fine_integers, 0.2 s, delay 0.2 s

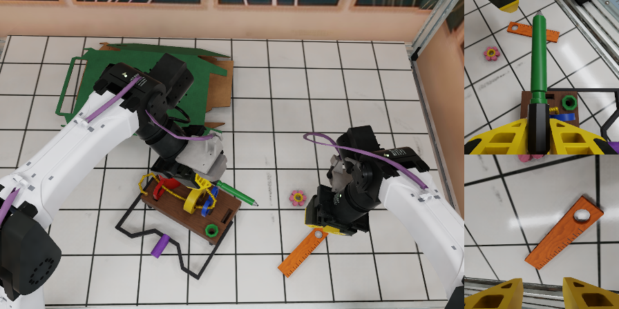R 216 -220 100, -8 29 -95, -22 -94 -26, 27. L 277 0 198, -32 -59 -74, -85 52 -5, 14. Camera 1 -4 859, 44 -5 -90, -3 -100 5
21638,-22045,10048,-28386,3028,1657,2737,27675,30,19846,11928,-21676,5226,1377

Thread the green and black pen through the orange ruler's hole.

20642,-22461,8125,-27942,7774,4353,2768,27933,161,19299,11838,-21926,4927,0
